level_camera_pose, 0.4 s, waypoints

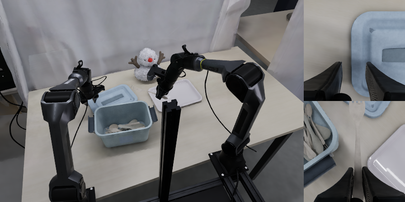R 30 675 687, -35 93 12, 36 1 93, 12. L -312 768 729, -11 97 22, 85 -2 52, 34. Camera 838, 0 72 69, 100 0 0
R507669422465593512536501593012 L422692432489597522585498552034

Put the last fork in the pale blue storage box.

R482668402468595502505499600000 L422692432489597522585498552035
